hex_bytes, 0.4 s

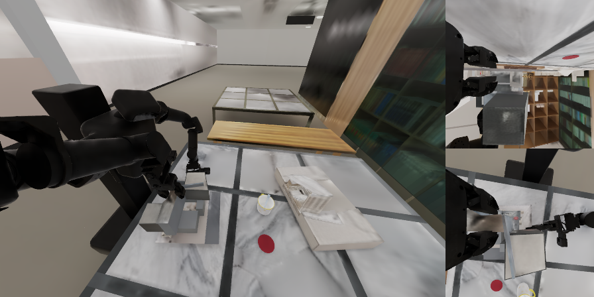R -227 571 387, 2 99 17, 100 -1 -5, 43. L -181 730 505, 15 5 -99, -2 -100 -5, 23. Camera 856, 1 59 81, 100 -1 0

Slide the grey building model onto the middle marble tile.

7F47ED80E8097FC80AFFF80080080880A7F37EDA3B
